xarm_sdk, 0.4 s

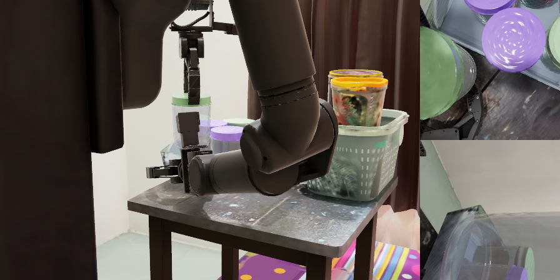R 398 169 37, 62 74 -26, 77 -64 0, 108. L 425 139 198, 0 0 -100, -76 -64 0, 89. Camera -621 -570 405, 82 52 -23, 53 -85 0
right.set_servo_cartesian([398.3, 169.2, 37.1, 179.6, -74.8, 50.5])
right.set_gripper_position(850)
left.set_servo_cartesian([425.3, 139.4, 198.3, 179.8, -0.1, -49.9])
left.set_gripper_position(704)

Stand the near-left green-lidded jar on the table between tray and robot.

right.set_servo_cartesian([398.3, 169.1, 37.0, 179.6, -74.8, 50.6])
left.set_servo_cartesian([414.5, 89.5, 195.4, 180.0, 0.2, -54.2])
left.set_gripper_position(555)
